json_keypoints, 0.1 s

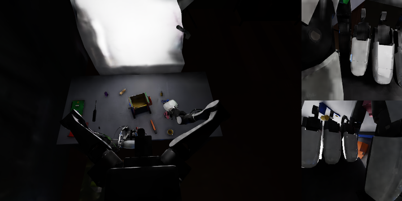R 357 -208 13, -11 39 -92, -96 -28 -1, 16, tips 40 94 69, 41 52 75, 24 76 9, 40 74 -4, 55 73 -17. L 217 47 17, 59 -26 -77, -41 -91 0, 15, tips 33 -91 71, 32 -49 73, 19 -71 12, 33 -72 -1, 47 -71 -13. Camera -169 -33 1194, 48 -3 -88, -4 -100 1
{"right": {"points": [369.5, -254.3, 123.0, 374.0, -202.9, 13.1, 339.5, -213.0, 12.9], "thumb": [39.9, 94.4, 68.6], "index": [41.3, 51.9, 75.0], "middle": [23.8, 75.8, 8.7], "ring": [40.0, 74.4, -4.0], "little": [54.9, 72.5, -16.8]}, "left": {"points": [147.1, 78.3, 108.9, 210.2, 31.0, 16.8, 224.5, 63.2, 16.8], "thumb": [33.2, -91.0, 70.6], "index": [32.2, -48.9, 73.0], "middle": [18.8, -71.1, 11.6], "ring": [33.1, -72.0, -1.0], "little": [47.2, -71.1, -13.4]}}

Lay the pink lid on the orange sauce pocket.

{"right": {"points": [366.8, -255.4, 138.8, 362.2, -206.5, 28.8, 343.0, -212.1, 28.9], "thumb": [39.9, 94.5, 68.6], "middle": [23.8, 75.8, 8.8]}, "left": {"points": [147.9, 79.0, 135.5, 213.7, 38.8, 43.0, 221.8, 57.1, 43.0]}}
